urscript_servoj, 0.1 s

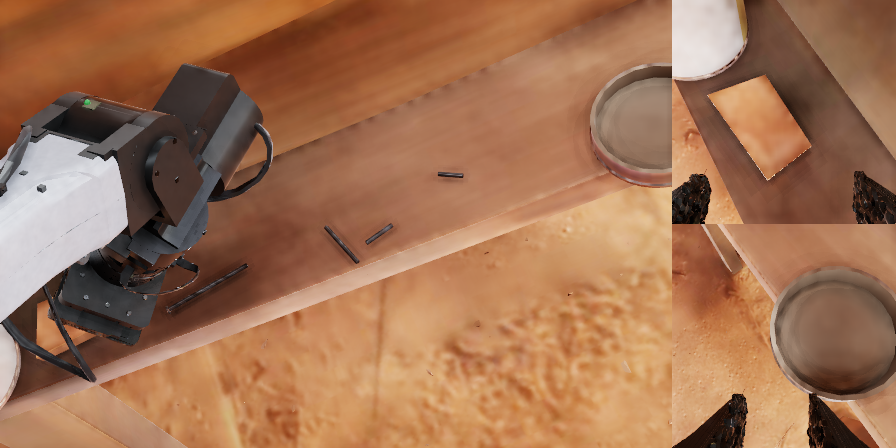R joints 23 103 57 -10 -21 -28, 362 -220 55, 33 53 -78, 84 -54 -1, 32. L joints -37 140 112 -67 -39 -102, 426 260 32, 33 54 -78, 89 -46 5, 73. Camera 1 5 710, 51 8 -86, -22 -95 -22
servoj([0.4058, 1.7995, 0.9906, -0.1829, -0.3695, -0.4810]) # right
rq_move(169) # right
servoj([-0.6388, 2.4362, 1.9485, -1.1623, -0.6797, -1.7792]) # left
rq_move(57) # left

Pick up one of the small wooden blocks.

servoj([0.4146, 1.8140, 1.0323, -0.1683, -0.4076, -0.5003]) # right
rq_move(172) # right
servoj([-0.6357, 2.4564, 1.9686, -1.2336, -0.7235, -1.7937]) # left
rq_move(60) # left
